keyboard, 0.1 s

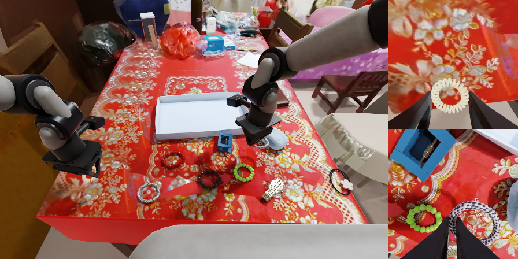R 161 423 359, -1 100 1, 86 0 51, 8. L -268 420 259, 1 100 1, 99 -1 -17, 39. Base. Camera 493, 0 72 70, 100 1 0

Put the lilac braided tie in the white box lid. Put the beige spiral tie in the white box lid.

R> d1 r2 w17 i1 q1 x4 L> d11 r2 w15 i1 e1 x5
